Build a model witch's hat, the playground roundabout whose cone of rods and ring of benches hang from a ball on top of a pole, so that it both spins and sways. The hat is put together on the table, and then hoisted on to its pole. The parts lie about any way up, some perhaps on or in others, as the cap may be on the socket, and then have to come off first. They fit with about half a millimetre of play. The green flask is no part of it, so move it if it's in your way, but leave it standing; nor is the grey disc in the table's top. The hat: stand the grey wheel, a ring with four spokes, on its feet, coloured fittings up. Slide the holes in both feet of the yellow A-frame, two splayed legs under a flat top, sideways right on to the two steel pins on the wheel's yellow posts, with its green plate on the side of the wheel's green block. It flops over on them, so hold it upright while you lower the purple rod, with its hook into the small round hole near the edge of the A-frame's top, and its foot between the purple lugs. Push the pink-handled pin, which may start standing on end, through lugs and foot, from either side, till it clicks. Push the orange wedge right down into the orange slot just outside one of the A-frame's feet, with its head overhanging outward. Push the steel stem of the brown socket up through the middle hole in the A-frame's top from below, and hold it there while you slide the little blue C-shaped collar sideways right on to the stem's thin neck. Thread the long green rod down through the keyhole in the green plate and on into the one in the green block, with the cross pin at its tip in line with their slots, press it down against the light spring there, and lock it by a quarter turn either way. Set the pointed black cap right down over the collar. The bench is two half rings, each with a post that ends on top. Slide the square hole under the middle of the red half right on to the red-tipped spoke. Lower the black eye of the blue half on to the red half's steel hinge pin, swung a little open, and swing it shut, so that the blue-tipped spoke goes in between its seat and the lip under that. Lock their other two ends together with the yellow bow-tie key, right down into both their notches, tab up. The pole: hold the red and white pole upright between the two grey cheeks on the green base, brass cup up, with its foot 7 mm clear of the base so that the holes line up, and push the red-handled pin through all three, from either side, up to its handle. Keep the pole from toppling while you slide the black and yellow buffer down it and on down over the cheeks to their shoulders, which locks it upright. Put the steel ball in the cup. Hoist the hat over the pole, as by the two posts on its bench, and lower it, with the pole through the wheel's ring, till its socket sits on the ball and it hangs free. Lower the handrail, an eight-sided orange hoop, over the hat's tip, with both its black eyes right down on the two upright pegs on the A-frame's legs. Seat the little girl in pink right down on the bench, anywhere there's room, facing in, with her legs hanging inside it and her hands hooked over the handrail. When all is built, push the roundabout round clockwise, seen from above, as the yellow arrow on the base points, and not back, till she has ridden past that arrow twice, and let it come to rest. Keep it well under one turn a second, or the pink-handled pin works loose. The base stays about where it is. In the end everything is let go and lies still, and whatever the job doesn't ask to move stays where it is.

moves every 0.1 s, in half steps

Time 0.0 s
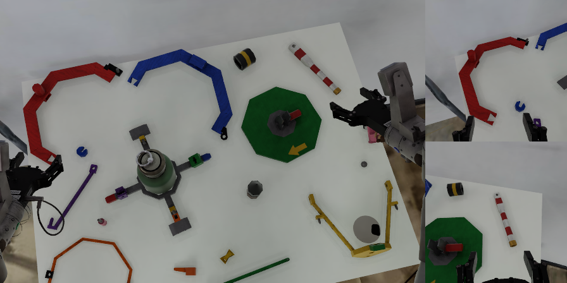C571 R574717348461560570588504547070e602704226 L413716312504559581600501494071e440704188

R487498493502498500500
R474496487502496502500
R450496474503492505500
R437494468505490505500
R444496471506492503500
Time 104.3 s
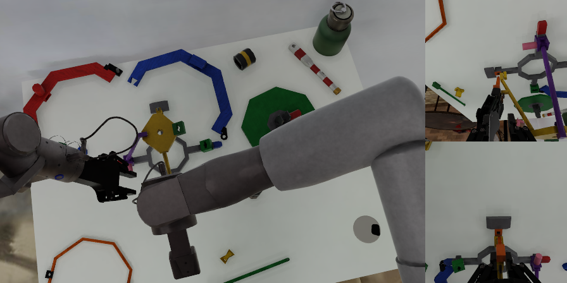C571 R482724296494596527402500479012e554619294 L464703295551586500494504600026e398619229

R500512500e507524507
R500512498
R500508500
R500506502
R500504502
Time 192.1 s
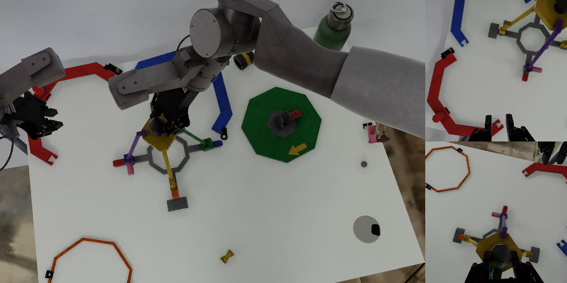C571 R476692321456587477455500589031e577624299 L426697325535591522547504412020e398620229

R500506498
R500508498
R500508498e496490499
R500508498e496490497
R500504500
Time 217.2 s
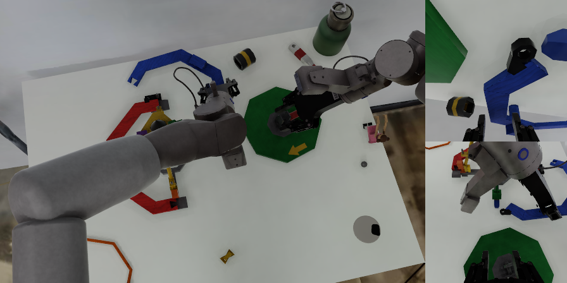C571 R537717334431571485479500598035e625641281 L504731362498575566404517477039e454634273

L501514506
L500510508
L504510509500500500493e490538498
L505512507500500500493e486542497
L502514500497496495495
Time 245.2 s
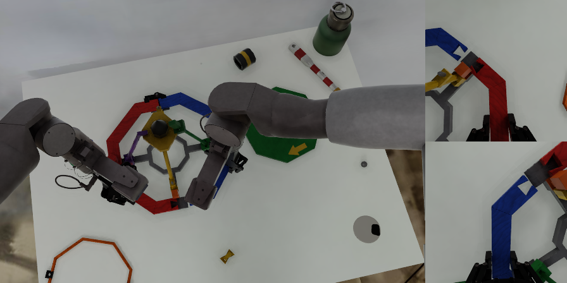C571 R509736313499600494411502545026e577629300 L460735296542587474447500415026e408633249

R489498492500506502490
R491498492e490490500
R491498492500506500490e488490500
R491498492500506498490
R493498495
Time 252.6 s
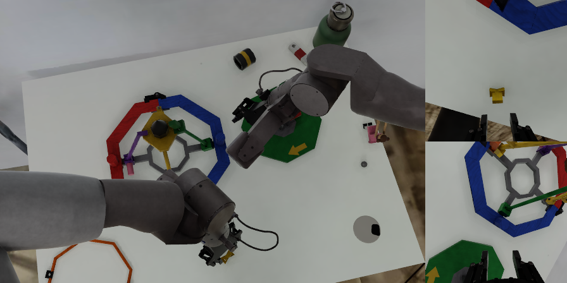C571 R517714329462592506430467563037e610623291 L509725265518597482570500571033e437611264

L503516496
L500508498e514490501
Le512488500
hold
hold
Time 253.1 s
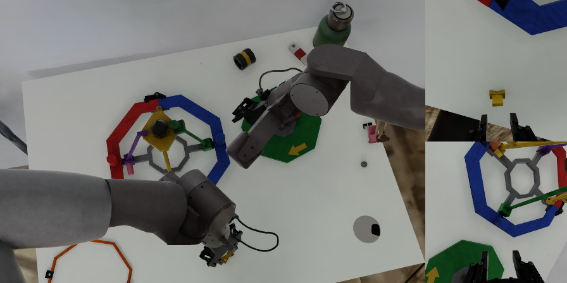C571 R517714329462592506430467563037e610623291 L509727265518597481570500571033e439611265

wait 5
L503514496
L505526495
L505528493
L505522495e517504507
L503518496e515500505
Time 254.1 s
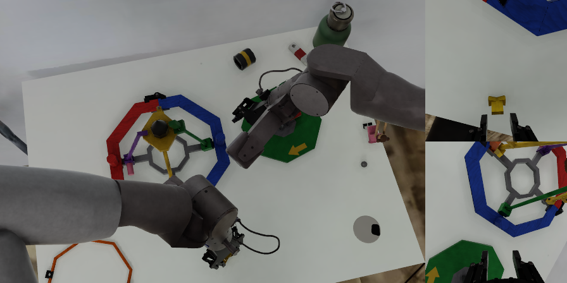C571 R517714329462592506430467563037e610623291 L511732264518597481570500571033e442614267

L500516498
L500512498
L503514496502500500492
L502514498502500500492
L501510494500500500495
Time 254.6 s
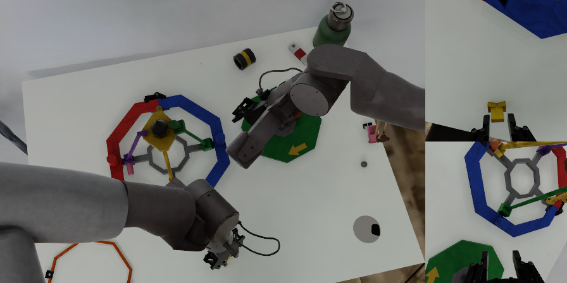C571 R517714329462592506430467563037e610623291 L511735264518597482570500571026e443615268

L501506496
L500504498500500500475
L500502498500500500475
L500500500500500500483
L500500500500500500483
L500500500500500500483
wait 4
L500482500
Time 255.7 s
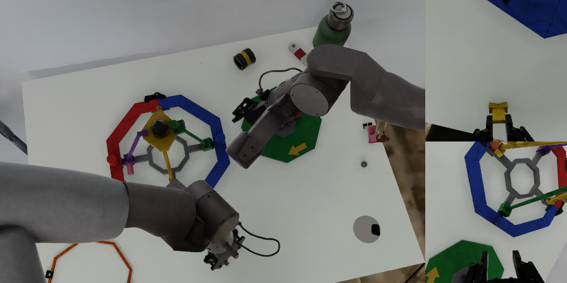C571 R517714329462592506430467563037e610623291 L511735264518597482570500571017e443615268

L500464500
L494448509500480500490
L486442518502460500490
L479452526502446498490
L478462528502440498490
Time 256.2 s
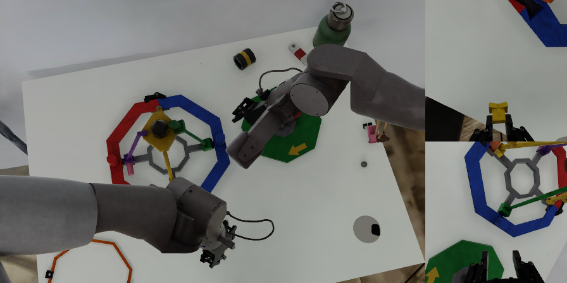C571 R517714329462592506430467563037e610623291 L508725267522597489545500589017e434610262

L475474526500438498490
L477480524500440498490
L477486524500438498490
L477488524500438498490
L477490522498438498490
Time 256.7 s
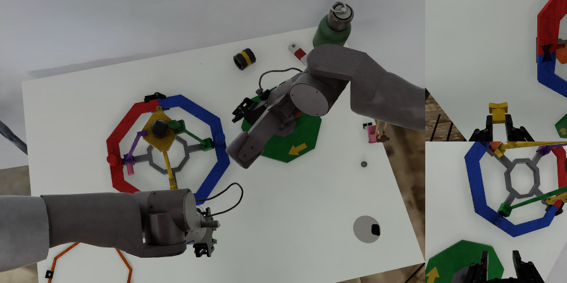C571 R517714329462592506430467563037e610623291 L502721274525597502495499600018e421614256

L477490522500440498490
L477490522500440498490
L477492522500438500490
L477494526500438500490
L477492526500440498490
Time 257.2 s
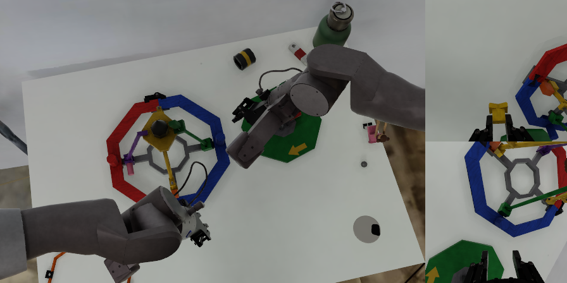C571 R517714329462592506430467563037e610623291 L495719281520597516437500578018e413619251

L475492526500440498490
L472494527502438500490
L472496527502438500490
L473496525500440500490e496514499
L475500526500440500490e497522504
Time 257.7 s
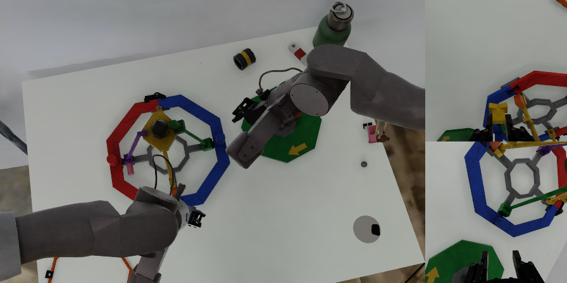C571 R517714329462592506430467563037e610623291 L488718287508597525405500532017e412619250

L479502526500438498490
L477510524500438500490
L477518524500438500490
L482532519500452500490
L489540514500468500490
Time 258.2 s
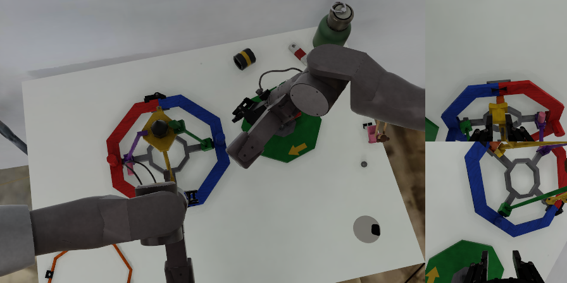C571 R517714329462592506430467563037e610623291 L483722294496596526402501482017e414624253

L493538503498484500490e519500518
L498530498e518490514
L496512501
L497502504
hold
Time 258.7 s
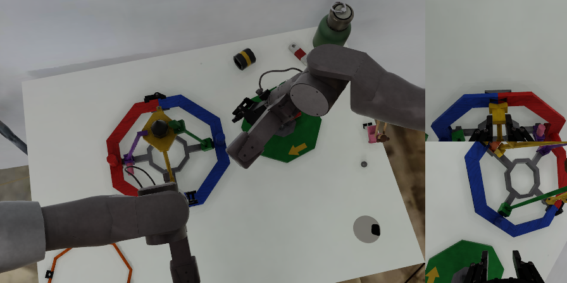C571 R517714329462592506430467563037e610623291 L482727293495597525403500478017e416624255

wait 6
L500506498
L500512498
L498512498
L498508498
L500506498e509488506
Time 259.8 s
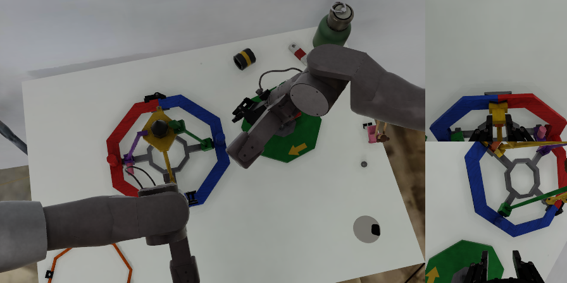C571 R517714329462592506430467563037e610623291 L482729293495597525403501478018e416624256

L500506498e511486506
L498504502
L498504502
L500504500
L500504500
L500506500
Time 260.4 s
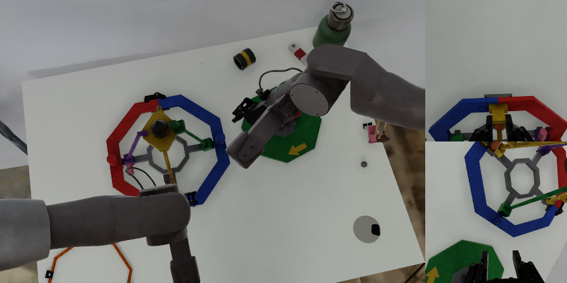C571 R517714329462592506430467563037e610623291 L482730294495597525403500478018e418623256

L500506500
L500506500
L500506500
L500504500
L500504500
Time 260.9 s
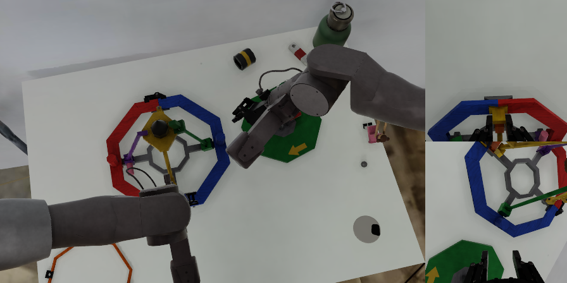C571 R517714329462592506430467563037e610623291 L482731294495597525402500478018e418624257

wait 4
L500502500500500500514
L500502500500500500508
L500502498500500500506
hold
hold
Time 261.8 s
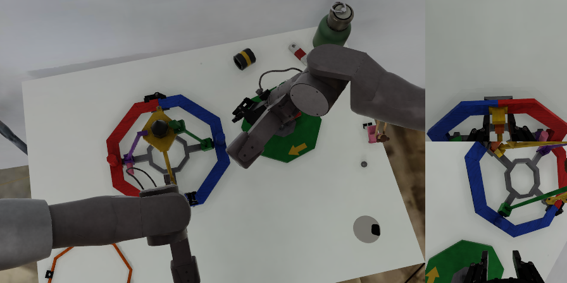C571 R517714329462592506430467563037e610623291 L482731294495597525403501478026e418624257

hold
L500494498
L501490496
L501480496500500500504
L501472496
L501462496
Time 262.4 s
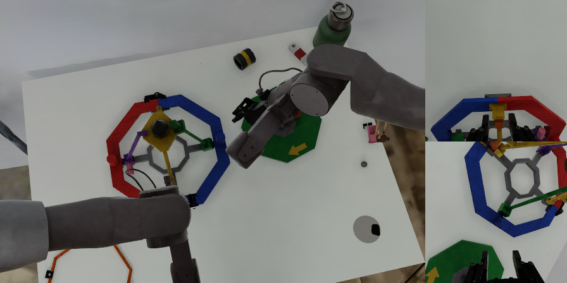C571 R517714329462592506430467563037e610623291 L482729292495597525402500478028e417622256

L501458494
L501468496e502470492
L500478498e505472495
L498490502
L500496502
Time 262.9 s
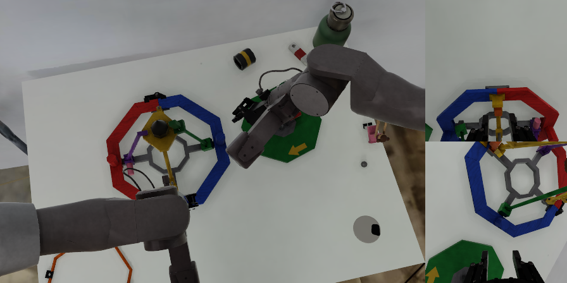C571 R517714329462592506430467563037e609623291 L483722291495597525402500478029e417617254

hold
hold
R502502509502492498500
R504504519505486495500
R509508540512474490517
R510510555517460487517
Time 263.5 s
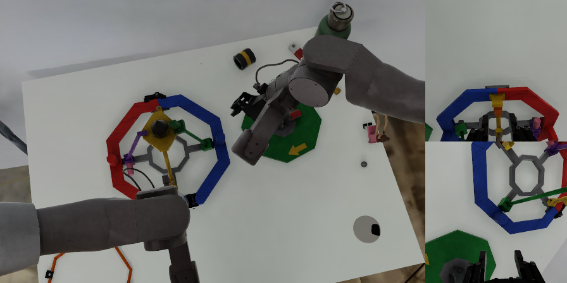C571 R518714334465593506419466548047e606623292 L483722291495597525402500478029e417617254

R512512567519454485511
R513516570519452483500
R513516572519452483500
R511516571519452483500
R513516572519452483500
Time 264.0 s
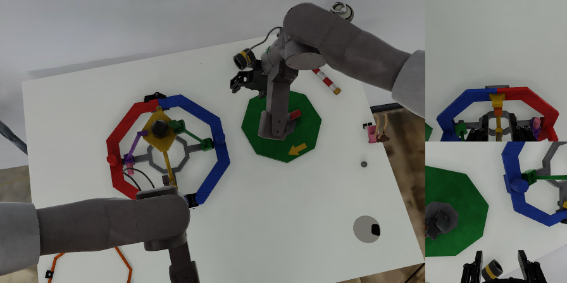C571 R520717352474596509403474501053e593624297 L483722291495597525402500478029e417617254

R511516571519452483500e450528515
R511514571519452483500e451532513
R507514569519452485500
R507514569519452485500
R508516567519452485500
